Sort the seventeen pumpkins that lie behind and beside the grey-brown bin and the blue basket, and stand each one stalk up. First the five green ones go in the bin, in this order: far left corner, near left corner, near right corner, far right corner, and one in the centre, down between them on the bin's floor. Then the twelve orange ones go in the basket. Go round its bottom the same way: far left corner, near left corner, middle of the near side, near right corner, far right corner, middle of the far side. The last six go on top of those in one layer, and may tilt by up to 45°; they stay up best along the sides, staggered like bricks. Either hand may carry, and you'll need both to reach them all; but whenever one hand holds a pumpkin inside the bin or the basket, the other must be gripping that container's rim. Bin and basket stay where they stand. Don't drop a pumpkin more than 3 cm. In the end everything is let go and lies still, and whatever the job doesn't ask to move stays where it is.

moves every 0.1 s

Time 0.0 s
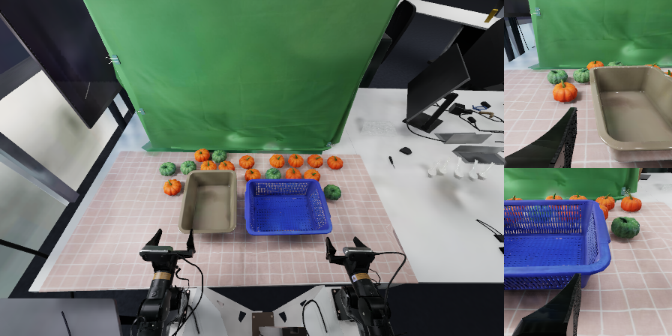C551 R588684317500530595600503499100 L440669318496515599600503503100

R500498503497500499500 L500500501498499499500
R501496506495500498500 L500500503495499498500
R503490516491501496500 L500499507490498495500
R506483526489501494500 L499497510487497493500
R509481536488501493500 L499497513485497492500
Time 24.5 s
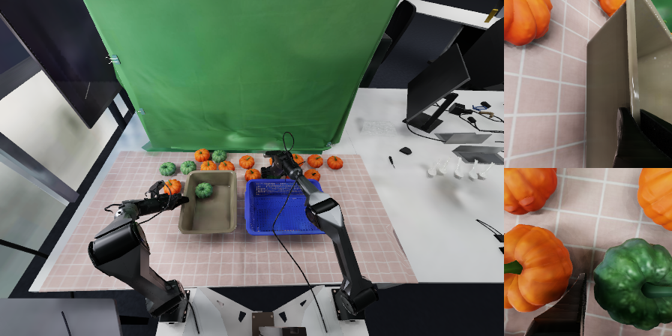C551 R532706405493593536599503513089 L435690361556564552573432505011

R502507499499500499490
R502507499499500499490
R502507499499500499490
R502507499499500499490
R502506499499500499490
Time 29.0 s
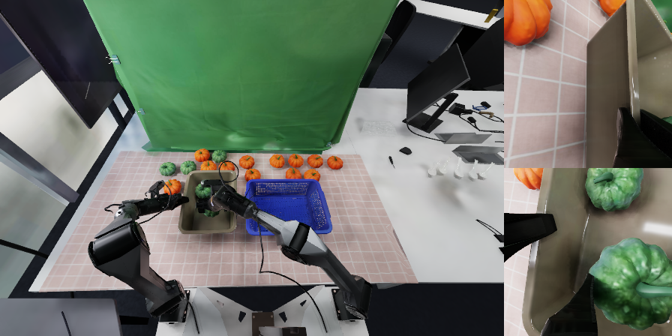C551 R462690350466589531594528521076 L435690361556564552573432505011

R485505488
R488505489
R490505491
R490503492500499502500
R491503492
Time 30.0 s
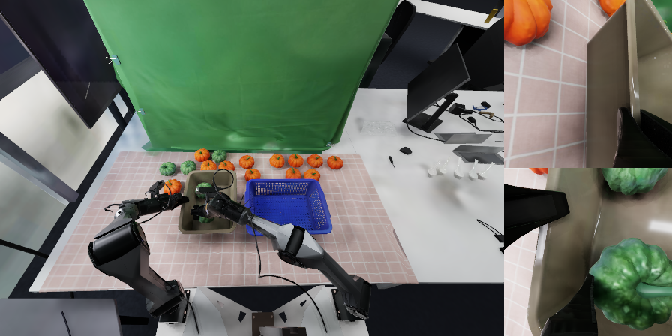C551 R457695345464588530593531522076 L435690361556564552573432505011

R496497496
R497497496
R497497497
R497497497
R497496497
R497497497
R497497497
R497497497
R497497497
R497496497
R497497497
R498497498
R498497498
R498497498
R498497499
R498497499
R498497499
R499498499
R499498499
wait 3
R496500494
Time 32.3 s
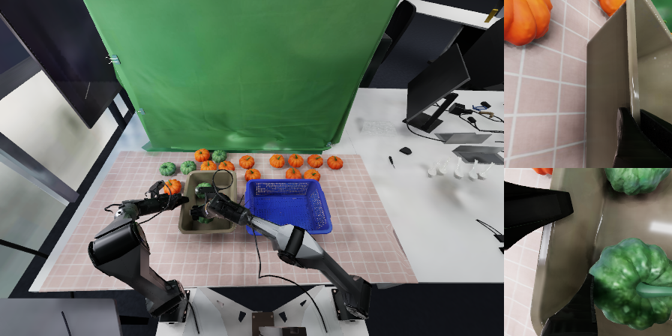C551 R456694345463588530592531522076 L435690361556564552573432505011

R492501489499500500500
R489512489
R490523491498501499500
R493528494
R493527497
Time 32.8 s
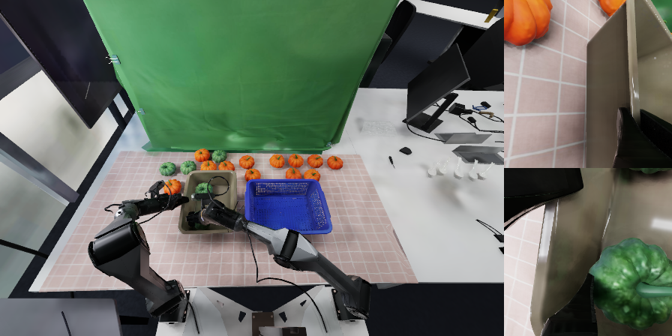C551 R452701341464589529593531522076 L435690361556564552573432505011

R494518500
R495512500
R496505500500500501514
R497502500500500501510
R498500500500500501505
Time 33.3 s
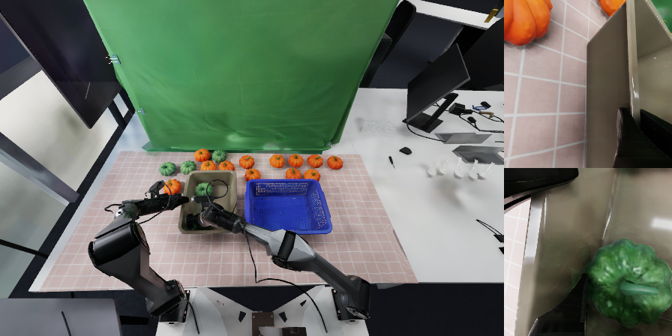C551 R451705341464588529593531521086 L435690361556564552573432505011

hold
hold
hold
R502493500502498500500
R505486501503497499500
R511473500506493498500 L500500500500500500531
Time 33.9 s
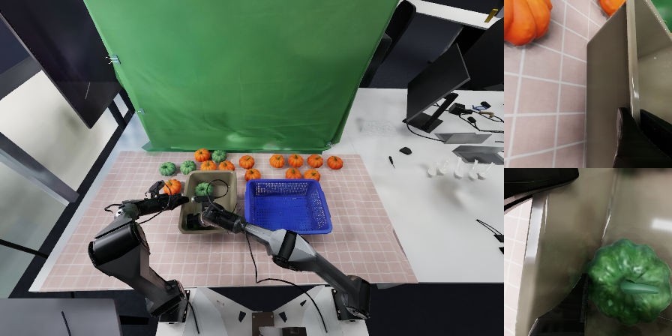C551 R451703341464588530592531523086 L435690361556565552573432505016

R516461499509488497500 L500500500500500500531
R513467499508490498500 L499498502500500500519
R514469495510487497495 L498496505
R517471491512484495495 L498496505
R521474487514481492490 L493490501
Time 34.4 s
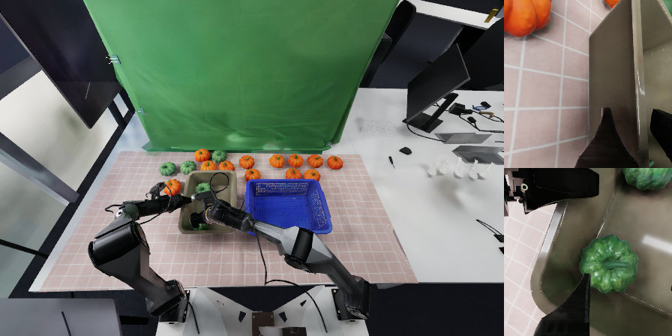C551 R458691339462586534588522542080 L435692359557566550574433504041

R521474485515480492490 L488485497
R520478485514481493490 L482476490501498500500
R519481486513483494490 L476468485501497501500
R515485488510486495490 L478468485501497501500
R517486487511485494490 L477468491499496503500
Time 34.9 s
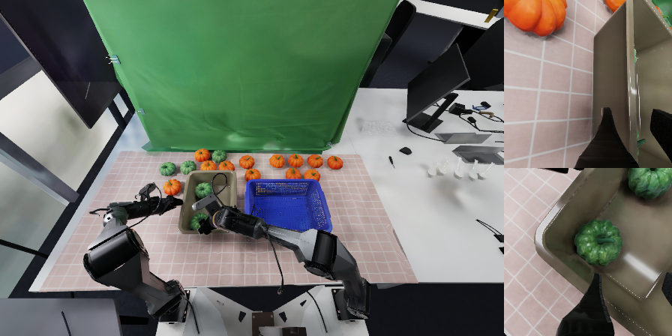C551 R466683333461584539577506564062 L428685354554568550576435506041

R520485485513483494490 L476467496497494506500
R521484484514481493490 L478472514494493508511
R520484484514481494490 L482478529493493509511
R515487488510486495490 L489485529494495506505
R513490490509488496493 L493494535495494506526
